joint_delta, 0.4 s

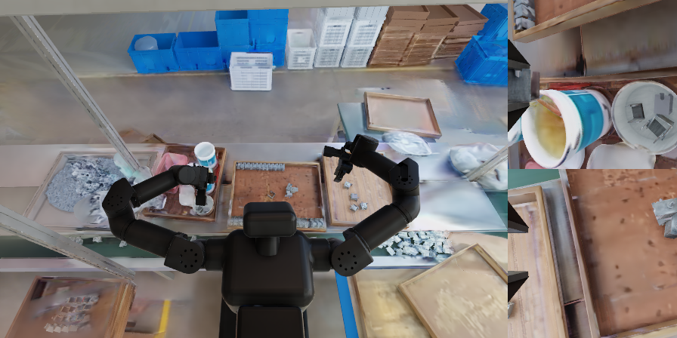R joints -121 -57 137 -89 -41 31 66, 463 -378 217, -11 16 -98, 96 -24 -15, 39. L joints -117 71 -124 -120 -50 -30 -50, 453 278 227, 53 0 -85, 7 100 4, 31. Camera -198 20 1274, 56 3 -83, 1 -100 -2

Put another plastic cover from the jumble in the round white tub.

R500500500500500500500499 L413615424439398353546489
